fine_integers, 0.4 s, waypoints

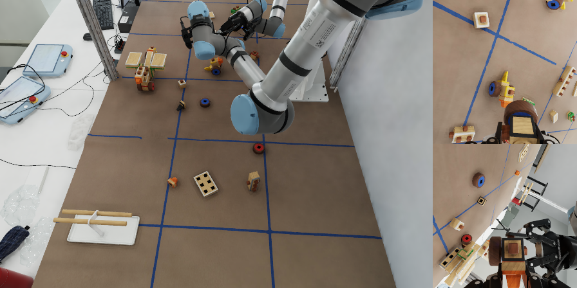R 440 -41 235, 71 68 -16, -25 46 85, 31. L 457 3 218, -11 -54 -83, 34 -81 48, 43. Camera 385 1124 1007, 2 -57 -82, -100 -4 0
43984,-4052,23478,2684,19023,12871,3126,45658,309,21785,25464,4047,-2734,4286

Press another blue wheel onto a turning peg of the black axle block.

43996,-4046,23460,2681,19030,12850,0,45657,271,21943,25473,3982,-2749,5628
